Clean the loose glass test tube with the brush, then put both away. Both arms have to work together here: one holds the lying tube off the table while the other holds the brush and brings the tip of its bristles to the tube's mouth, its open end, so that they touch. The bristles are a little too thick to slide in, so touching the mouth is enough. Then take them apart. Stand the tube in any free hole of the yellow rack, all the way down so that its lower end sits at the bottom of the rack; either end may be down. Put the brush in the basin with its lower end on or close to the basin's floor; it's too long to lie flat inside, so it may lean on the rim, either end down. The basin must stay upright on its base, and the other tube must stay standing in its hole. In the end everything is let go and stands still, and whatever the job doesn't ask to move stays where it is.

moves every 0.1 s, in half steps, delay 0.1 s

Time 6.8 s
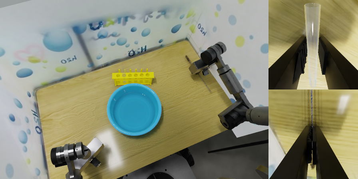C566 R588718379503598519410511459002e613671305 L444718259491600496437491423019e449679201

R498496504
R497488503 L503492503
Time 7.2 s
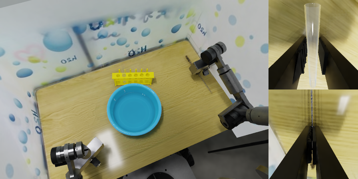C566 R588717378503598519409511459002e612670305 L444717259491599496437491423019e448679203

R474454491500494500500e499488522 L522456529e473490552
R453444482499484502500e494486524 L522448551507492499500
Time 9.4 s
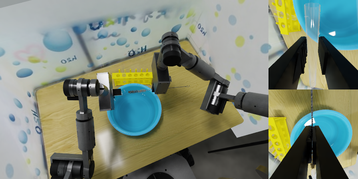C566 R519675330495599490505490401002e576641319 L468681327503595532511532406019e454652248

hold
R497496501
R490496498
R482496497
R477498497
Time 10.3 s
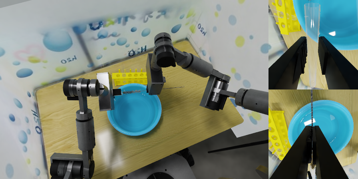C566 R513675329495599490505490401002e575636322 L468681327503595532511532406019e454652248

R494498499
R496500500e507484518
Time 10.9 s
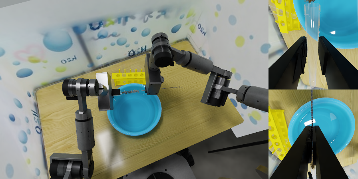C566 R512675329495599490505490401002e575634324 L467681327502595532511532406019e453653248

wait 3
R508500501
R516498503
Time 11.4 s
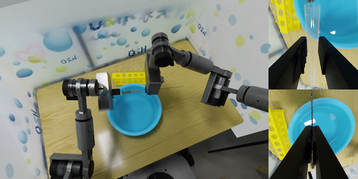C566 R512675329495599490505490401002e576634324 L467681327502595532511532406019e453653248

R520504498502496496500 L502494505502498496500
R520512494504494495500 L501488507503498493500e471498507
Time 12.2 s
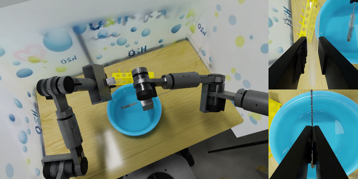C566 R507690321512599509529506404002e567632317 L471667336533583544530535411019e447651249

R480554485508490492500e473484477 L501470522508492471500e476506496
R492544492503494497500e490490493 L499480517505494478500
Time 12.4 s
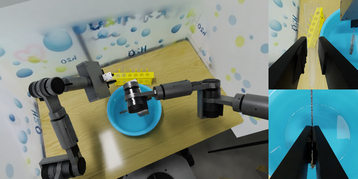C566 R504697318515598515535509407002e563631313 L471663339542576549538535414019e446652249

R500532500 L498484514505496483500
R501524498 L500488511505496485500
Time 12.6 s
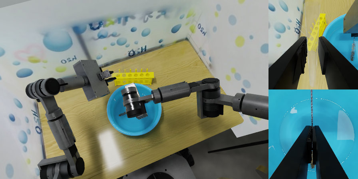C566 R503701318516597516536510407002e562630313 L471661341546572552542533416019e444652249

R500514500500500500526 L500492509504496486500
R502504501501500498526 L500494509503496488500e483508495
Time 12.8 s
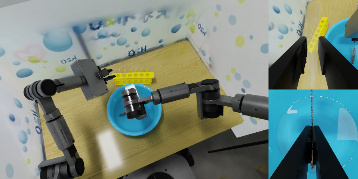C566 R503703318516597517536510407010e562631312 L471659342549568554546533417019e444653248

R500498500501500498507 L502494512503496488500e481508494
R498494499 L497494512503496488500
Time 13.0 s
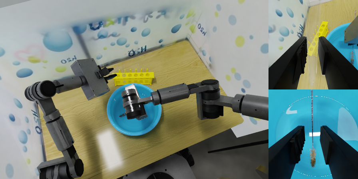C566 R503704318516597517536510407027e561631312 L472658343552565555548531418019e443654247

R497476497e498480510 L502492516505494478500
R494460493e495472511 L503490523508492471500
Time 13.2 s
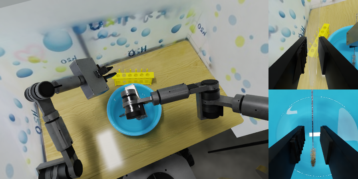C566 R503703318517597517536510407027e561630312 L471657345555561558552530420019e443655246

R493442495 L503492529510488463500
R496428494 L503492534512486457500e509528469
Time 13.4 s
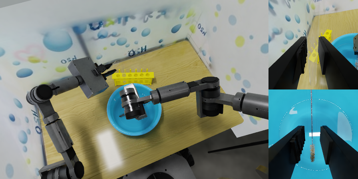C566 R503698317517597517536510407027e560627313 L472656348559551562558526423019e444656245

R513434506 L504504537514484454500e513530464
R532446516 L504516537514484452500
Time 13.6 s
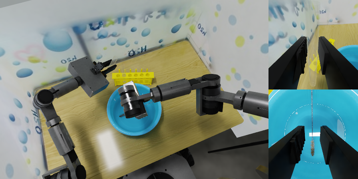C566 R503690317517597517537510408027e560624314 L472654352563536568567519428019e445659241

R547466523 L506524531510486456500
R553482528 L505528528510488463500
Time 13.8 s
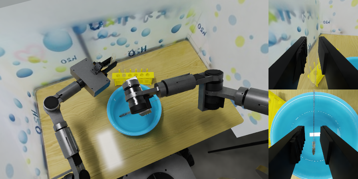C566 R507684319517597518537510408027e563623318 L473656357564521574573511433019e449662238

R544492524 L505522519507492475500e503512484
R530498517 L502518512503494484500e491512485
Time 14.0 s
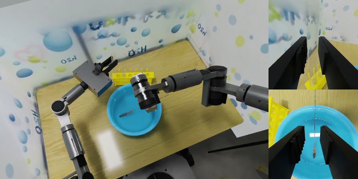C566 R513683322517597518537510408027e567625322 L474658359563510577577503436019e451663236

R514500508e515496515 L500512504502498494500
R504500502e505494509
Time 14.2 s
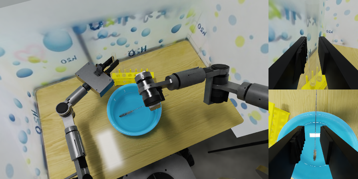C566 R515683323517597517536510407027e570625324 L474660361562506578578500438019e451664235

hold
hold
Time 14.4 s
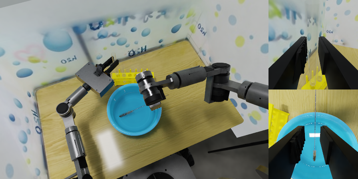C566 R516683323517597517536510407027e570625325 L474660361562505578578500438019e451664235

hold
L503506503
L505514504
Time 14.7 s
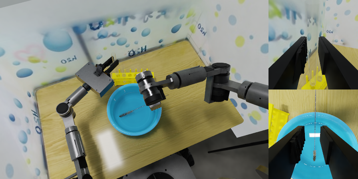C566 R516683323517597517536510407027e570625325 L474660361562506578578500438019e451664235

L503520503
L503522503
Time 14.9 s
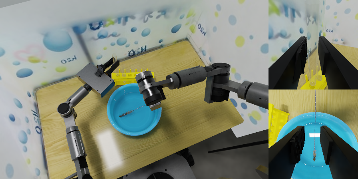C566 R516683323517597517536510407027e570625325 L475662361562506578578500437019e451664235

L501518503e479508493
L500514500e475510491
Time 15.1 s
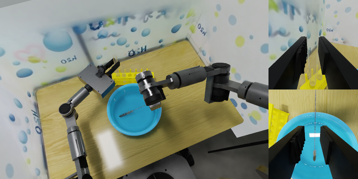C566 R516683323517597517536510407027e570625325 L475664361562505578578500438019e450664235

L499508497
hold
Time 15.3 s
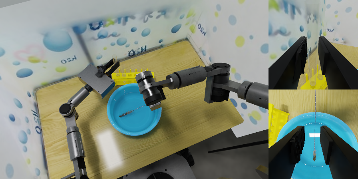C566 R516683323517597517536510407027e570625325 L475665362562505578578500438019e448665234

hold
hold
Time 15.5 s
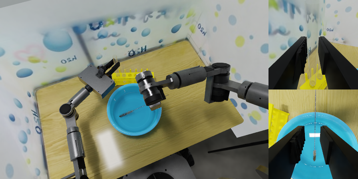C566 R516683323517597517536510407027e570625325 L475665361562505578578500438019e448665234

hold
L499504502
L498506504
L499512502
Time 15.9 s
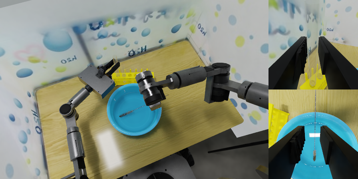C566 R516683323517597517536510407027e570625325 L475666361562506578578500437019e447665234

L500516500
L500528500e485506494
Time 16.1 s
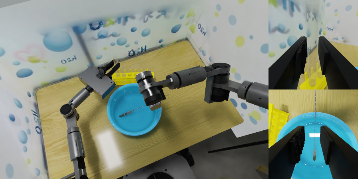C566 R516683323517597517536510407027e570625325 L475668362563506578578500437019e447665234

L500538500e483506495
L501550498
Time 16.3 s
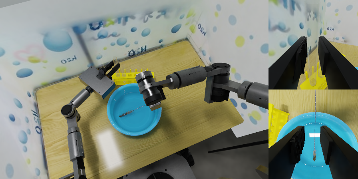C566 R516683323517597517536510407027e570625325 L474670362562505578578500438019e446665234

L500552500
L500548500
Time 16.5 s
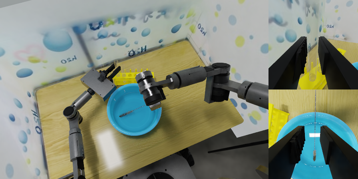C566 R516683323517597517536510407027e570625325 L475676362563506578578501437019e445665234

L500544500
L500532500
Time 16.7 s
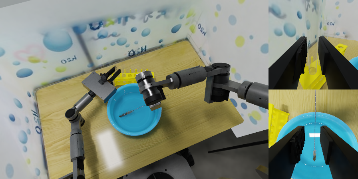C566 R516683323517597517536510407027e570625325 L475682361563506578578500437019e444665234

L500522500
L500512500
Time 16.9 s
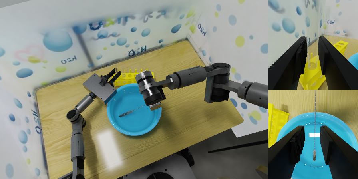C566 R516683323517597517536510407027e570625325 L475685361562506578578500437019e444665235

hold
hold
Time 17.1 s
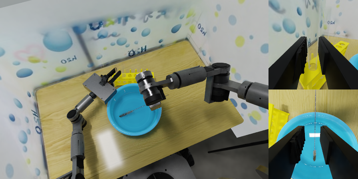C566 R516683323517597517536510407027e570625325 L475685362562505578578500437019e444664235

hold
L500500500500500500514
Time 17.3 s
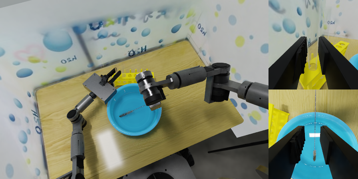C566 R516683323517597517536510407027e570625325 L475685362562505578578500437019e444664235

L500500500500500500513
hold
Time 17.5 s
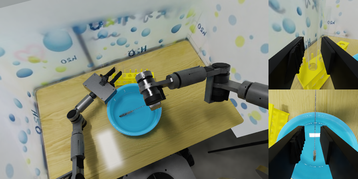C566 R516683323517597517536510407027e570625325 L475685362562505578578500437031e444664235

hold
hold
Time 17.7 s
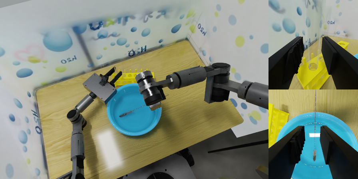C566 R516683323517597517536510407027e570625325 L475685362562505578578500437032e444664235

hold
L491494490
L485488480
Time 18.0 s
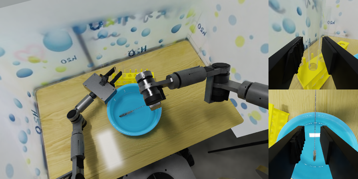C566 R516683323517597517536510407027e570625325 L474685361562505578578500438032e444665235

L472480464
L462472451
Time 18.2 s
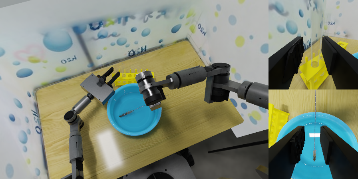C566 R516683323517597517536510407027e570625325 L471683359562505578578500438032e443667232

L469480460
L477490473
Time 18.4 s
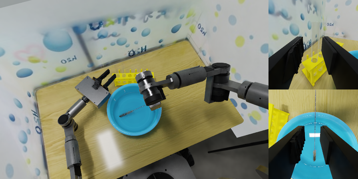C566 R516683323517597517536510407027e570625325 L467680354562505578578500438032e443669227

L489496486
hold
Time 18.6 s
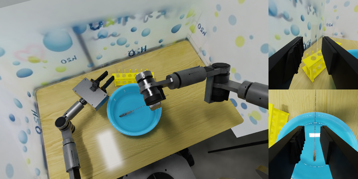C566 R516683323517597517536510407027e570625325 L466679351562505578578500438032e443671225

Le492504494
Le492504494
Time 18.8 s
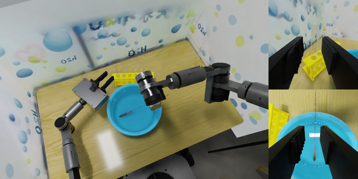C566 R516683323517597517536510407027e570625325 L466679351562505578578500438032e442671225

hold
hold
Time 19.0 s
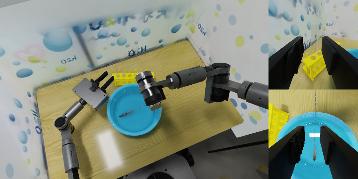C566 R516683323517597517536510407027e570625325 L466679351562505578578501438032e441671225

hold
hold
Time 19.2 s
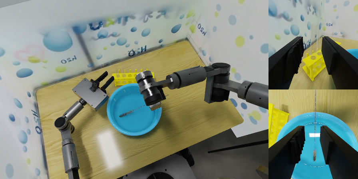C566 R516683323517597517536510407027e570625325 L466679351562505578578501438032e441671225

hold
hold
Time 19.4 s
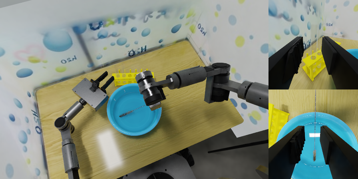C566 R516683323517597517536510407027e570625325 L466679351562505578578500438032e441671225

hold
hold
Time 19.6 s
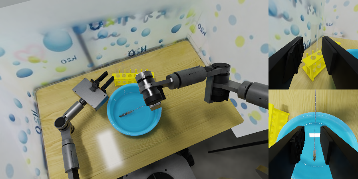C566 R516683323517597517536510407027e570625325 L466679351562505578578500438032e441671225

hold
hold
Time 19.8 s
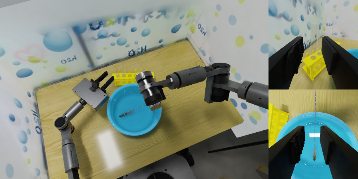C566 R516683323517597517536510407027e570625325 L466679351562505578578500438032e441671225

hold
hold
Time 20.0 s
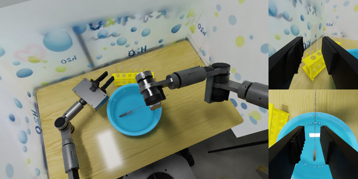C566 R516683323517597517536510407027e570625325 L466679351562505578578500438032e441671225

hold
hold
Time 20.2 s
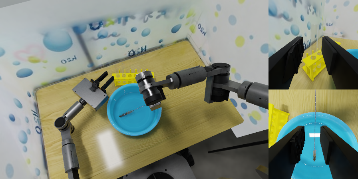C566 R516683323517597517536510407027e570625325 L466679351562505578578500438032e441671225

done
